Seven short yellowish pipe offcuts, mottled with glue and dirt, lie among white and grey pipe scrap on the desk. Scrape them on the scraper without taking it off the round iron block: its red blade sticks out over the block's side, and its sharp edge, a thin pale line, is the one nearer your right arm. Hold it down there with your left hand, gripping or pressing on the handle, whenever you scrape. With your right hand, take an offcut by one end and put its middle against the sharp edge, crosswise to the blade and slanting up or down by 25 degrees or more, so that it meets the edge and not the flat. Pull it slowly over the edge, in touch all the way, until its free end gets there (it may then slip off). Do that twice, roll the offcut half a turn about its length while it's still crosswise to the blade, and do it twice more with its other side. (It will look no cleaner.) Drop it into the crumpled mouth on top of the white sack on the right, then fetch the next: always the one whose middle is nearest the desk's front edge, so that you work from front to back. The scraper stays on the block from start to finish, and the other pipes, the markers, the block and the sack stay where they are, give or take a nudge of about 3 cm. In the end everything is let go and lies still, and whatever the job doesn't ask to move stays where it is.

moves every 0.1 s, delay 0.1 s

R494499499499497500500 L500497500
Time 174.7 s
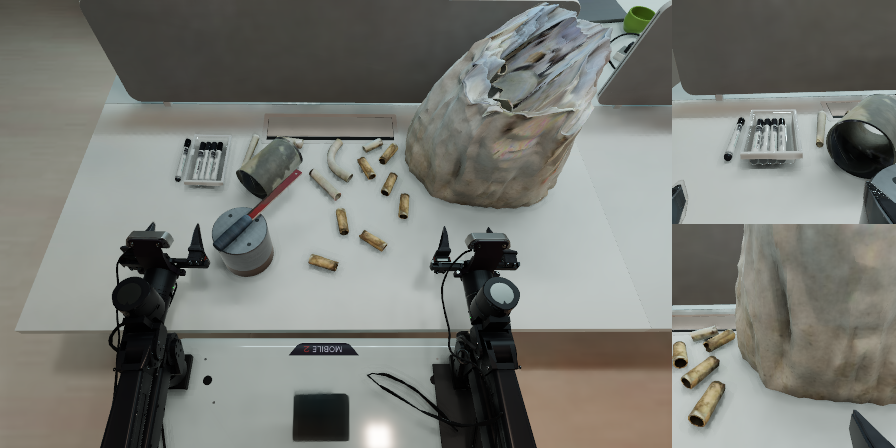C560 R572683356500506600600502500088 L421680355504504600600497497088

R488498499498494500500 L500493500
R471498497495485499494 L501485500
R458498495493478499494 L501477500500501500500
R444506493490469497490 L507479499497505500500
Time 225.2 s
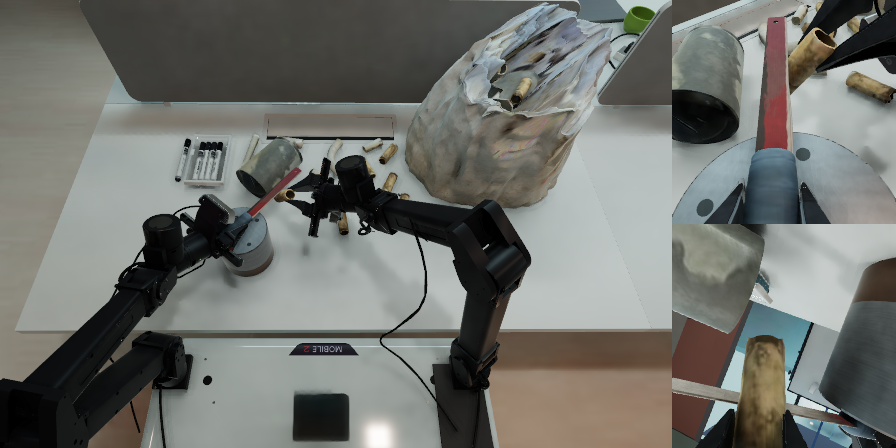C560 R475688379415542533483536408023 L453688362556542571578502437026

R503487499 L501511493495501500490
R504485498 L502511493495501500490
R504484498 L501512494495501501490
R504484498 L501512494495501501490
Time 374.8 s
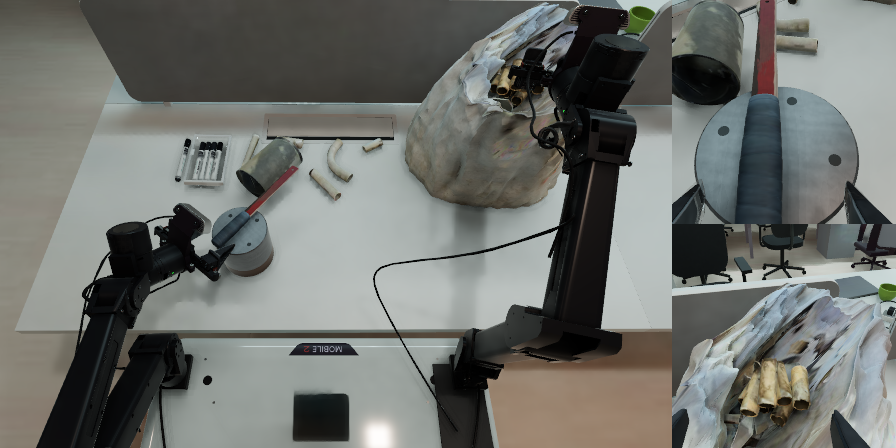C560 R594608395520525595598500479069 L445682350555550567579497438069

R500504501 L498479509509499500500
R501504501 L498480510509499500500
R500504501 L499483508508499500500
R500503501 L499489505505499500500
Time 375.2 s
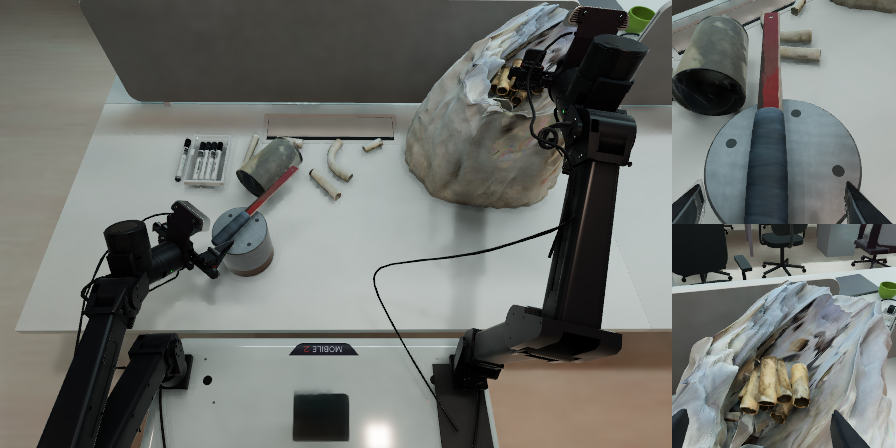C560 R594608395520526594598500479069 L445679352555546570579500438069

L499494503
L499497502
L499499501
hold
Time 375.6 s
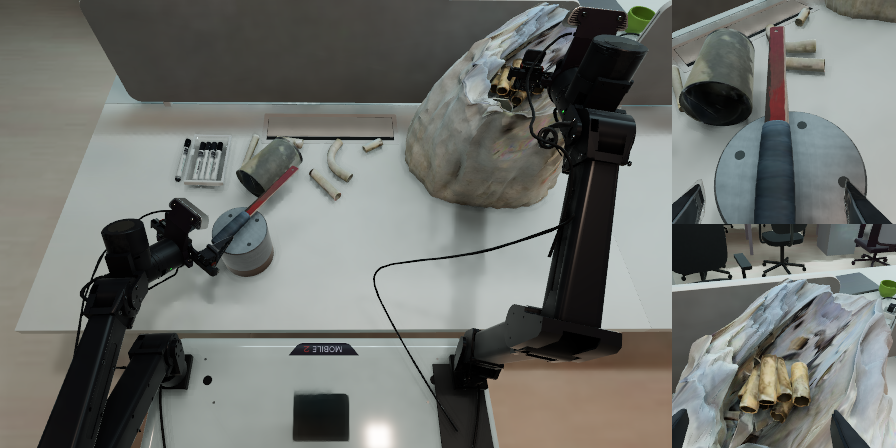C560 R594609395520527594598500479069 L444677352554544571579502439069

hold
hold
hold
hold
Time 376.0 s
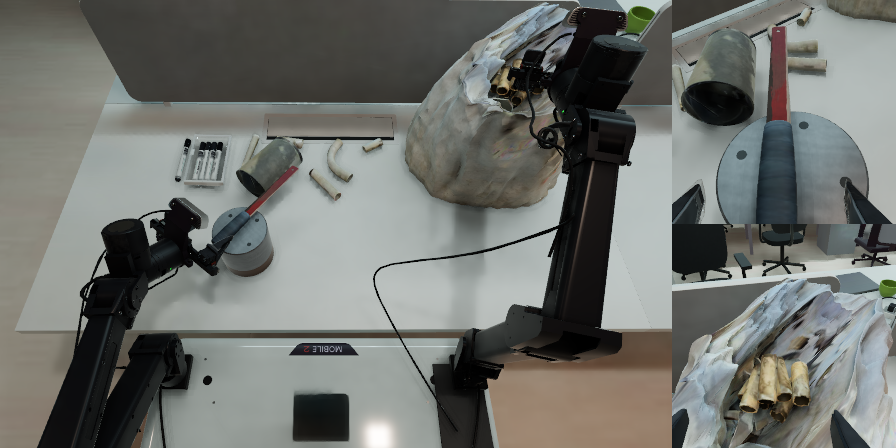C560 R594609395520527594598500479069 L444677352554544572579502439069

hold
hold
hold
hold
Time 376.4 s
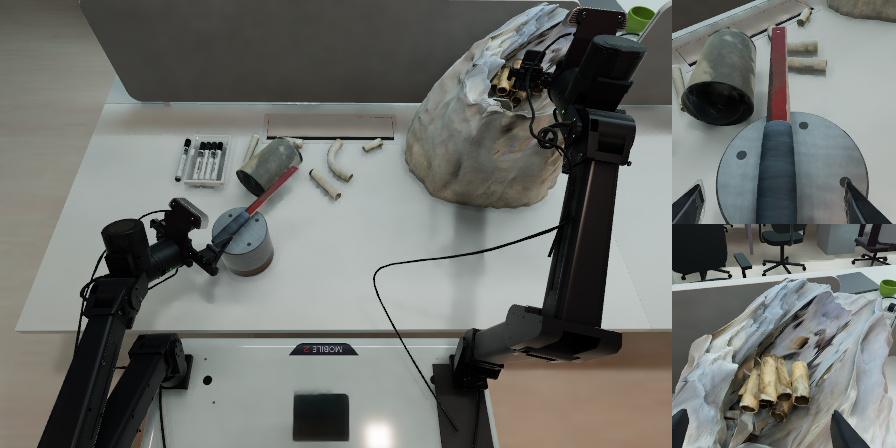C560 R594609395520527594598500479069 L444677352554544572579502439069

hold
hold
hold
hold
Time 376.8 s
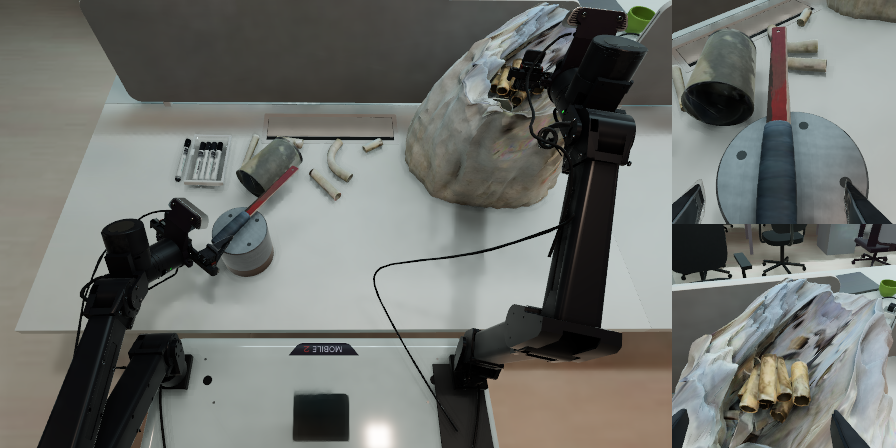C560 R594609395520527594598500479069 L444677352554544572579502439069

hold
hold
hold
hold
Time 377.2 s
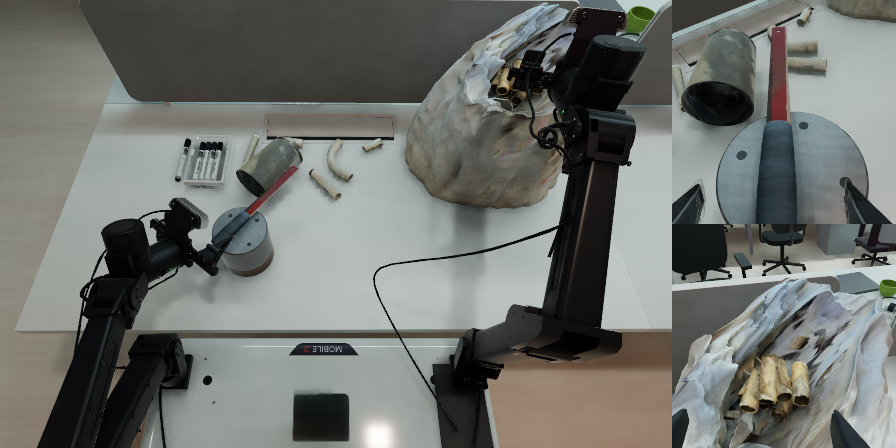C560 R594609395520527594598500479069 L444677352554544572579502439069

done
